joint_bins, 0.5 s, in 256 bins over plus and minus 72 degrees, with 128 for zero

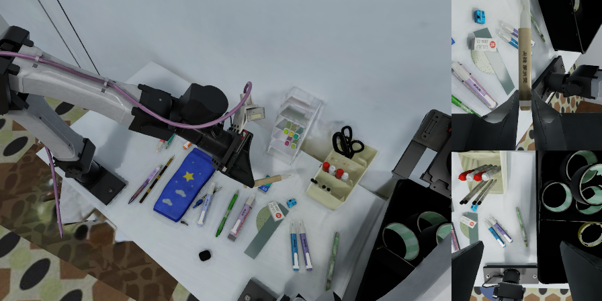R joints -10 86 111 -86 -5 -10, 281 -354 318, 49 -1 -87, 1 -100 1, 87. L joints -57 88 56 1 14 -52, 186 -93 170, 26 -82 -50, -35 -57 75, 13. Camera -36 -187 717, 40 28 -87, 58 -82 0

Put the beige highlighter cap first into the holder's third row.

128 128 128 128 128 128 255 122 122 133 109 99 61 0
